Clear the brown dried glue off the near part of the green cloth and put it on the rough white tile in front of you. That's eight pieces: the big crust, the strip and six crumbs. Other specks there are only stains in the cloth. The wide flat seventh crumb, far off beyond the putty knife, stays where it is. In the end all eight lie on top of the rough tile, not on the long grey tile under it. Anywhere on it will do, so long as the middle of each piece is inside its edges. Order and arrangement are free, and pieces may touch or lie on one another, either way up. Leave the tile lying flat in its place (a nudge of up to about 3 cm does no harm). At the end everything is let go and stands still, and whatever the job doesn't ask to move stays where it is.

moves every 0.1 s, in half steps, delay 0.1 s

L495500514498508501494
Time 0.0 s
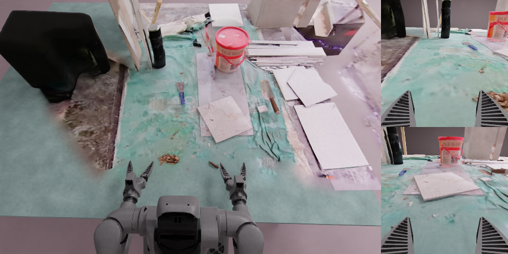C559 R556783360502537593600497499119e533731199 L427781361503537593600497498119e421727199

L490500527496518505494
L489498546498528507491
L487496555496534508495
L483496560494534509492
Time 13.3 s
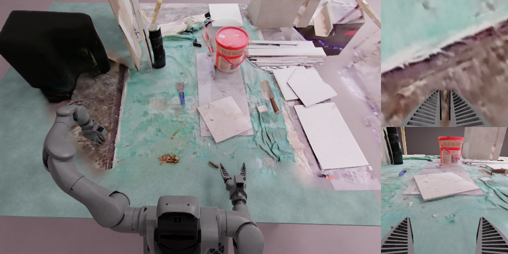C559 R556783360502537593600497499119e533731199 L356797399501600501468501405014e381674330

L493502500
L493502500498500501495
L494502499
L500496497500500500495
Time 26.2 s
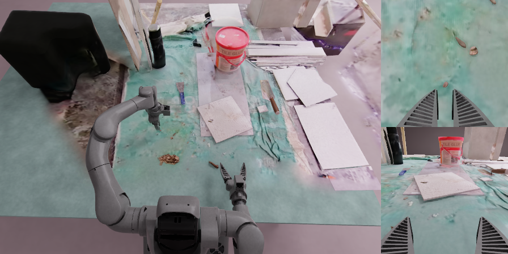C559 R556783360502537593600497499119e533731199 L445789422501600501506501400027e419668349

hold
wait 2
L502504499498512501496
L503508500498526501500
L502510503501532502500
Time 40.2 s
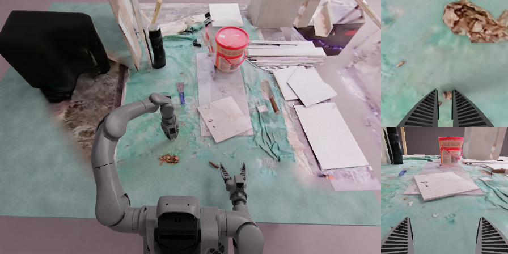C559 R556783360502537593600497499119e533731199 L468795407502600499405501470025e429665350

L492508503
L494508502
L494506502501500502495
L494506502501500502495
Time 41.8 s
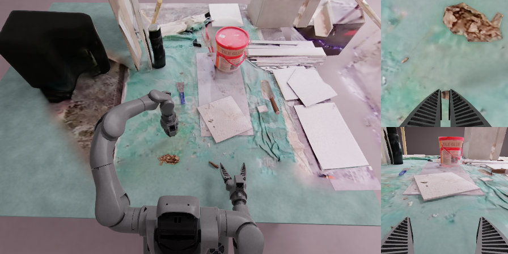C559 R556783360502537593600497499119e533731199 L468789408500600500405500469014e429662348

L503496498
L503496498
L503498498
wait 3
L513494500502498499500
L525490504502494496500
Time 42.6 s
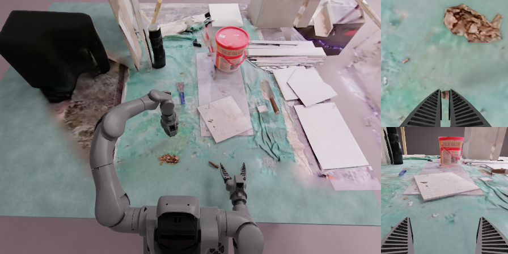C559 R556783360502537593600497499119e533731199 L468788408501600500405501469014e429662348

L544486509504490495500
L557486512505486494500
L562488513506484495500
L564490512506484495500
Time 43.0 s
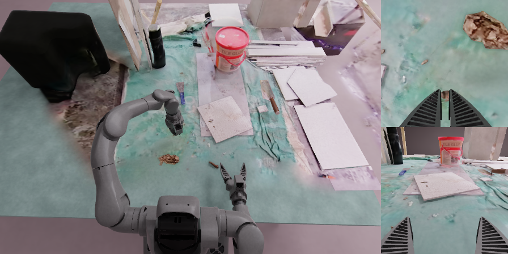C559 R556783360502537593600497499119e533731199 L478786409504600502408505462014e432660348

L567492512505484494500
L565494513505484494500
L565496516505484494500
L566498515506484495500
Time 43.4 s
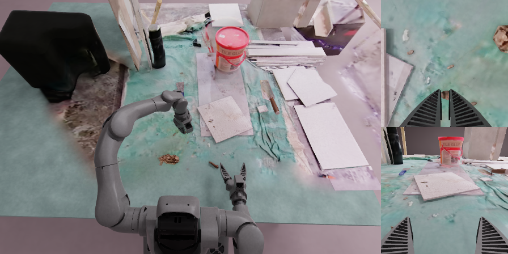C559 R556783360502537593600497499119e533731199 L491783411508599506412510453014e437660347

L565500513508484494500
L565500513507484492500
L564502512505484494500
L565504513505484494500
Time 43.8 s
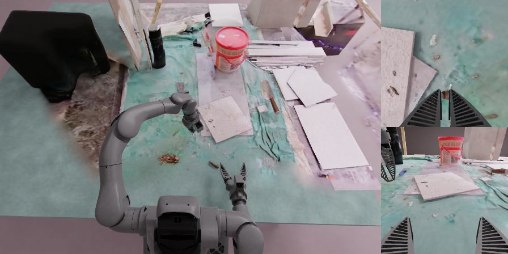C559 R556783360502537593600497499119e533731199 L505782414512599512419516444014e444660346

L565506513505484494500
L564508515505484494500
L565510513506484495500
L565512513506484495500
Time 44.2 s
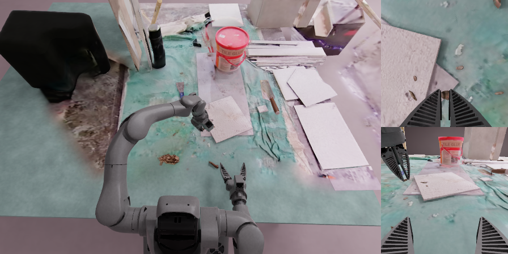C559 R556783360502537593600497499119e533731199 L518782416515598516426522436014e451663346

L564514512505486494500e531534504
L557516512505486494500e526536505
L530520510503488498500
L524518509503492498500
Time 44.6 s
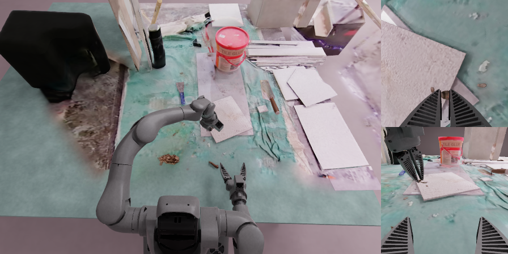C559 R556783360502537593600497499119e533731199 L531784418518596521434527430014e458668346

L526514511503494498500
L524514509503494498500
L519514506503494498500
L512514506
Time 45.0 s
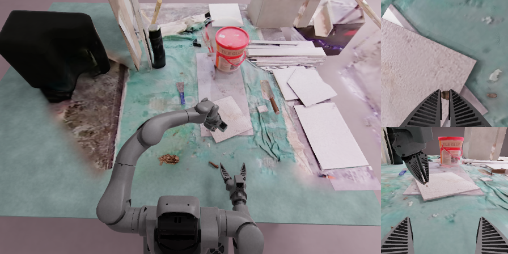C559 R556783360502537593600497499119e533731199 L536787419518596523437529428014e462672345

L509512506
L506510505502496499500e499518506
L504512502e494518509
L495518504
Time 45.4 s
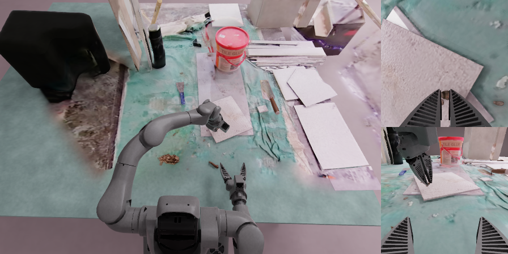C559 R556783360502537593600497499119e533731199 L539788419520595524439531428014e463674345

L495516504
L496510505501498502517
L495508506501498502517
L495506506501500502511
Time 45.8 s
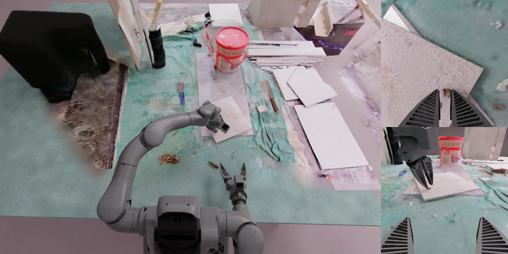C559 R556783360502537593600497499119e533731199 L539790419519595524439531427024e463676346

L493504508
L494504505
L495504504
L495504504
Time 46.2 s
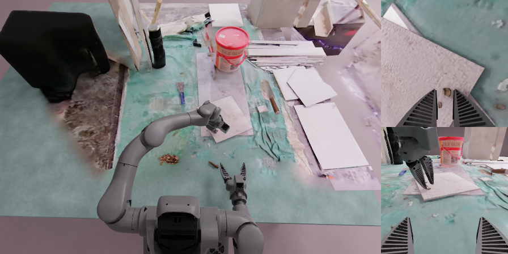C559 R556783360502537593600497499119e533731199 L539790419519595524439531427030e464676346

L495502504
L497502502
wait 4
L496488501500492500500
L490476500497486500500
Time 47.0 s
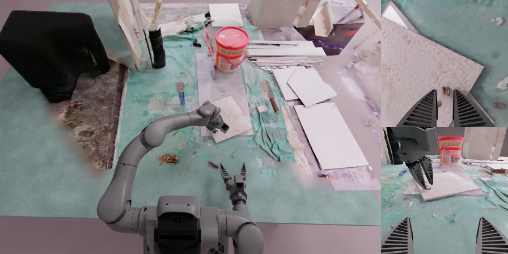C559 R556783360502537593600497499119e533731199 L538791420518595525440530426030e463676346

L472466496494478499500
L452464496492470499500
L440470497492468499500
L436478498492468499500
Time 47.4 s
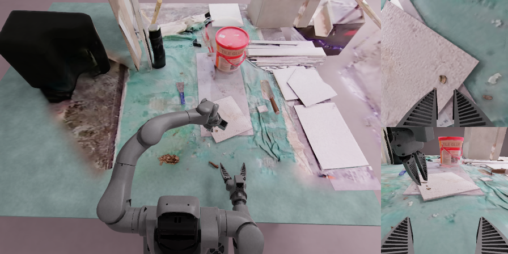C559 R556783360502537593600497499119e533731199 L531786419514596523452527417030e460672346

L435484497492468499500e460490513
L436486498493468500500e460494513
L431496495491468502500
L432500493490468500500
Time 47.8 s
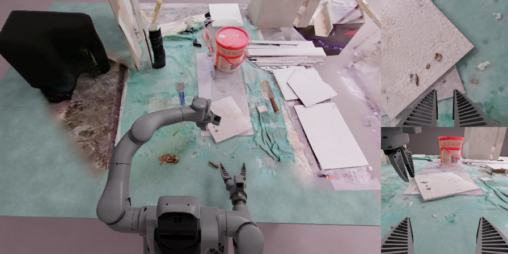C559 R556783360502537593600497499119e533731199 L518783418510597521472523407030e452669348

L434500492490466497500
L435500497492466499500
L435502494490468500500
L437502493492468499500
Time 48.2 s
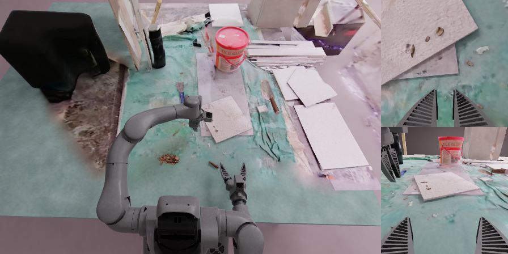C559 R556783360502537593600497499119e533731199 L504783417505599516494517402030e446668350

L435504494492468499500
L434506492492468499500
L437508493492468499500
L436510491490468500500
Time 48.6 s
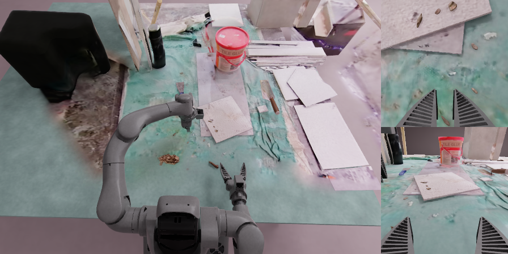C559 R556783360502537593600497499119e533731199 L491784416503599512515512402030e440669351

L438510491490468500500
L444508495492470499500
L462506496494480499500
L469506496494480499500
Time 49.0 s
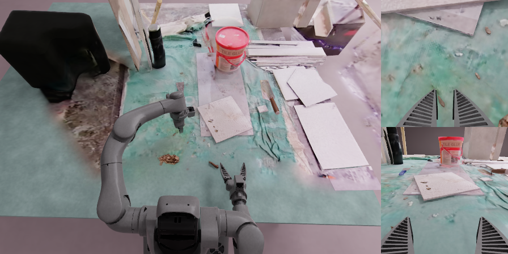C559 R556783360502537593600497499119e533731199 L479786415500600507534507406030e435671352

L474506495493480498500e505490496
L474508495494482499500e509486496
L488494507499486498500
L491496502499486498500
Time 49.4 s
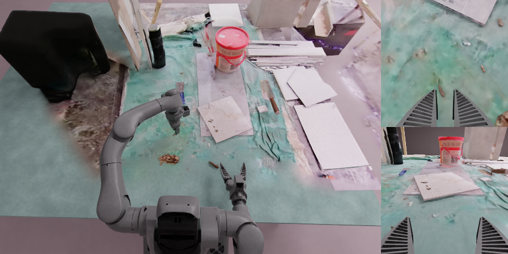C559 R556783360502537593600497499119e533731199 L473787414500600503547503412030e436670352

L489502498497488500500
L492504496497492500500e515488494
L494502495497494500500e520484493
L502490509500494497500
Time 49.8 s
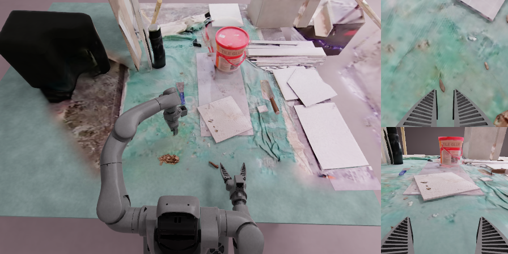C559 R556783360502537593600497499119e533731199 L470789413499600501553501415030e436670352

L502494506500494497500
L500500500
L498502497499496498500e514488495
L501502494e517486492
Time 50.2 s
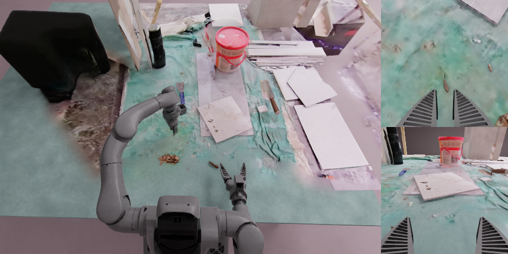C559 R556783360502537593600497499119e533731199 L469789414499600500555501417030e437669351

L510490510
L509492506
L506496501
L506496501
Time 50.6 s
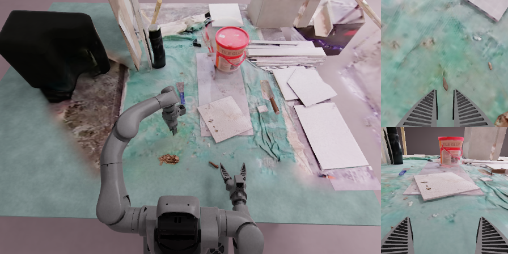C559 R556783360502537593600497499119e533731199 L469789414499600501556501417030e439668350

L506498501
L504498499
hold
hold
hold
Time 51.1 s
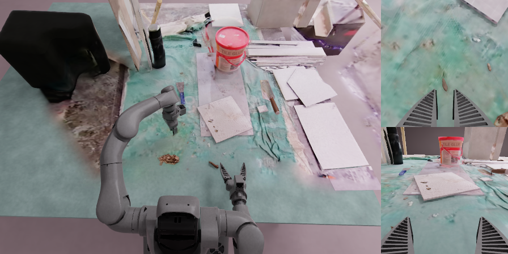C559 R556783360502537593600497499119e533731199 L469789414500600501556500417030e439668350

hold
L502512503500500500495
L505526504500502500495
L505532504500502500495
L501532504501502502495
L497526502500502503495e522506499
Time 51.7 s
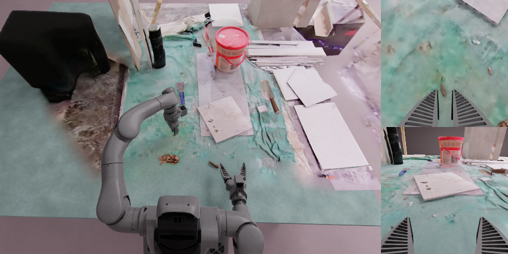C559 R556783360502537593600497499119e533731199 L471792414501600501555500417023e441670351

L497520500e525502496
L505506504
L504506502
L500506500
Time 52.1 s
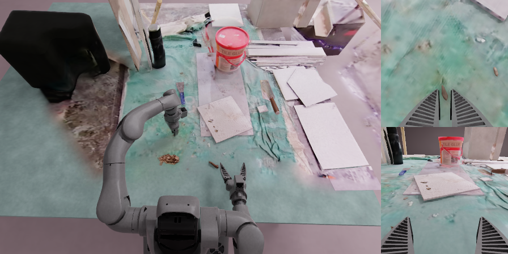C559 R556783360502537593600497499119e533731199 L471796415500600501554501416020e444671351

L499508498
L497508500
L497506500e514494495
L497506500500500500495e515492494
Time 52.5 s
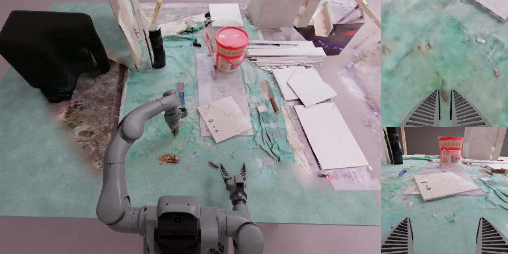C559 R556783360502537593600497499119e533731199 L471796415500600501554500416020e444671351

L500500500500500500495
L500500500500500500500
L497492502
L497494500
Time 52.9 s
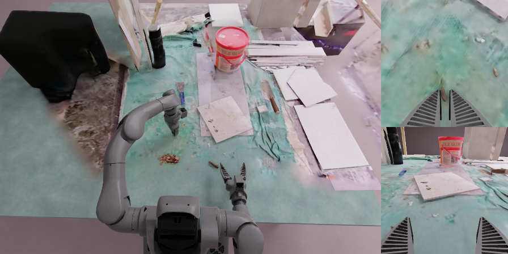C559 R556783360502537593600497499119e533731199 L471797414501600500555499417015e444671351

L497496500
L496500498
L496500498
L493498500
L491496502502500503500
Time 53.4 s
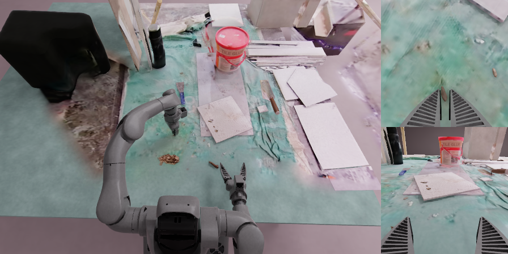C559 R556783360502537593600497499119e533731199 L471796414501600500555499417015e444671351

L492498503
L496502498
L496504498e515498496
L498504497e519498496
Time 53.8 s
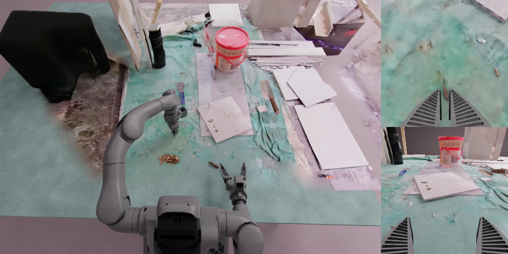C559 R556783360502537593600497499119e533731199 L470796415500600501555501417015e444670350

L504498505
L502500503
hold
hold
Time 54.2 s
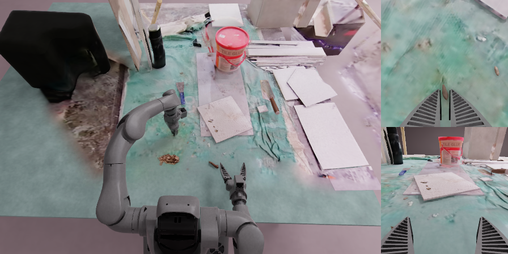C559 R556783360502537593600497499119e533731199 L470796414500600501555501417015e446669350

L498502501500500500495
L498504501500500500495
L500504500500500500495e515500496
Le516500495
L500494503501502502495
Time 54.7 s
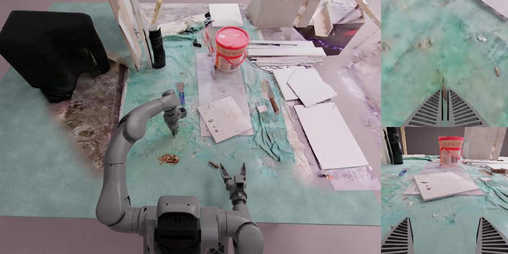C559 R556783360502537593600497499119e533731199 L470797415501600501556500417008e447669350

L496492498500502503495e512496496
L500466500498502501495
L512442503
L504458509
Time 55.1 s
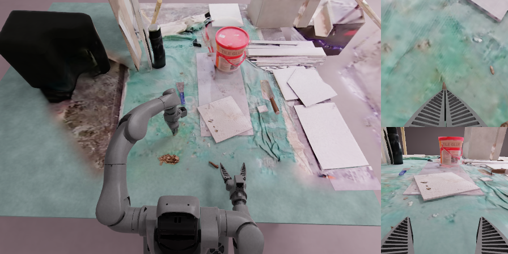C559 R556783360502537593600497499119e533731199 L471792414501600500555499416000e449667348

L496484505
L493496500
L493498500
L493498500
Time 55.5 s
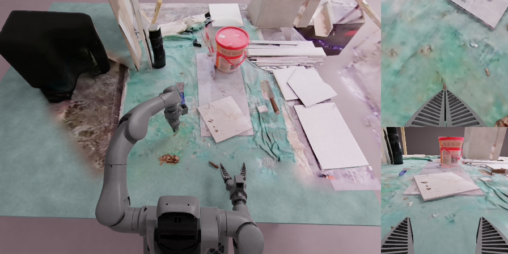C559 R556783360502537593600497499119e533731199 L472789415501600500554500416000e450666347

L494500499
hold
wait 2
L494500499501498502531
L490498497501498502531
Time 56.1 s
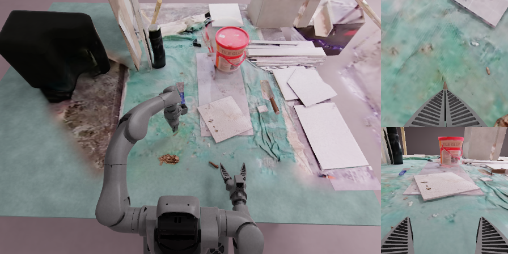C559 R556783360502537593600497499119e533731199 L471789415500600501555501416005e449665347

L497498492500498500520
L500500493
L500500493500496497500
L502500496
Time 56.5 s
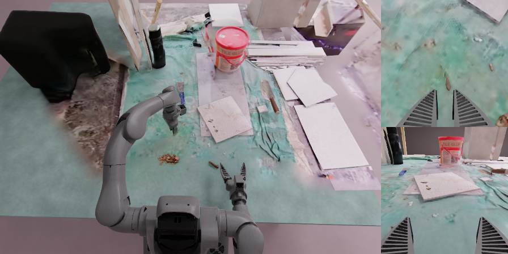C559 R556783360502537593600497499119e533731199 L469789415499600501556502417029e448664347

Le508496497
L506500498e512498496
L513496500
L512498499
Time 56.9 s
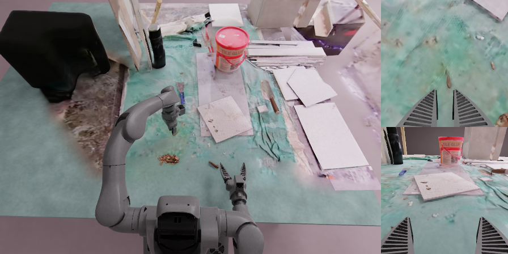C559 R556783360502537593600497499119e533731199 L468789414499600501557502418029e448663347

hold
hold
hold
hold
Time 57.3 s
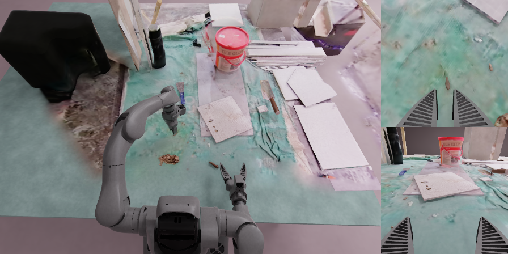C559 R556783360502537593600497499119e533731199 L469788414500600501557501418029e448663347

hold
hold
L504506499500500500495
L507512500500498500495
L507516502500496500495
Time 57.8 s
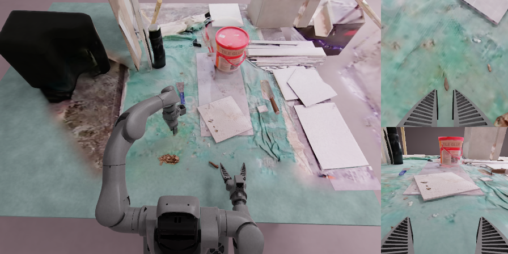C559 R556783360502537593600497499119e533731199 L469789414500600501557501418026e448664347

L507518502500494500500
L503522500
L502526499
L500524500500498503495e517516502
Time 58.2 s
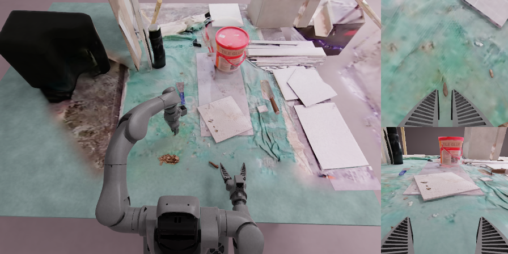C559 R556783360502537593600497499119e533731199 L471792414500600501559501419023e450666348

L500520500500498503495e517514500
L501514502500500500495
L501510502
L498508501
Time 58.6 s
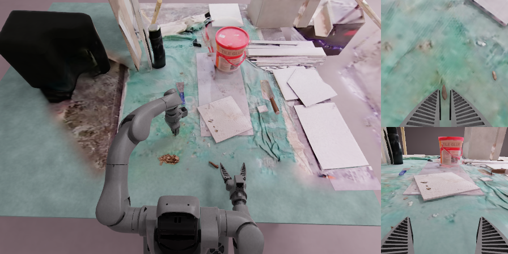C559 R556783360502537593600497499119e533731199 L471796414500600501560501420017e452669348

L497506502
L497506502
L497506502
L497504502
